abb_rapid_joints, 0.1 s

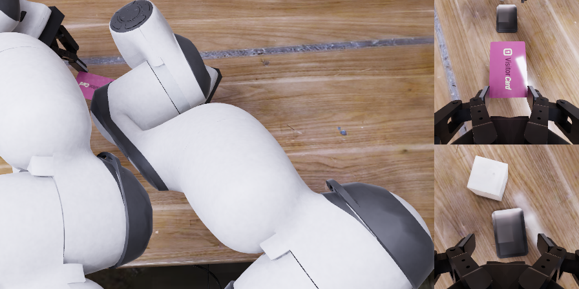R joints 50 43 -23 -90 8 118 98, 569 56 79, -11 -23 -97, -89 46 -1, 85. L joints -23 48 47 -85 -54 94 101, 644 283 142, -17 -44 -89, -94 35 0, 50. Camera 157 35 1006, 36 -2 -93, -6 -100 0
T_ROB_R: MoveAbsJ [50.0,42.9,-23.3,-90.2,8.1,118.0,98.4], vmax, fine, tool0;
T_ROB_R: g_MoveTo 84.9;
T_ROB_L: MoveAbsJ [-23.0,47.7,46.8,-85.2,-53.9,93.8,101.1], vmax, fine, tool0;
T_ROB_L: g_MoveTo 49.9;

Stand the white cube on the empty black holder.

T_ROB_R: MoveAbsJ [50.0,35.2,-24.8,-101.4,10.0,125.2,98.7], vmax, fine, tool0;
T_ROB_R: g_MoveTo 85.0;
T_ROB_L: g_MoveTo 40.3;
